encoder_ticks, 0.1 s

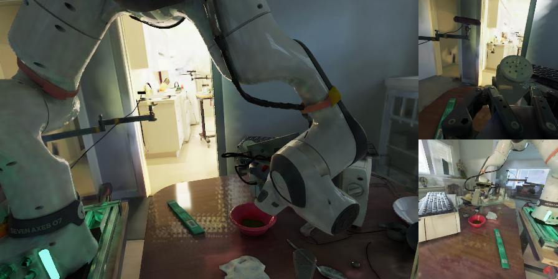R joints -17 42 1 -112 68 79 20, 488 128 243, -13 99 3, 99 13 3, 43. Camera 242 -486 493, 21 94 -28, 97 -24 -8
1850,2529,2060,770,2827,2946,2279,43

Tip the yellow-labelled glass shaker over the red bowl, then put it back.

1843,2551,2064,796,2828,2934,2307,4
